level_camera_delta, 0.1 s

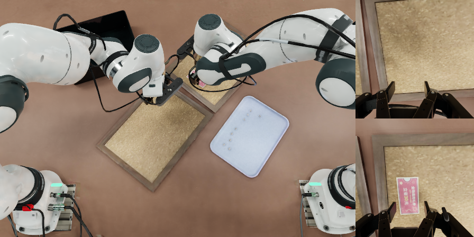R 88 1007 548, 0 100 1, 67 0 74, 63. L -98 973 446, -1 100 -1, -68 -1 -74, 65. Camera 1038, -1 94 34, 100 1 0

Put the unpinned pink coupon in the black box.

R507480506499502500466 L500500500500500500501
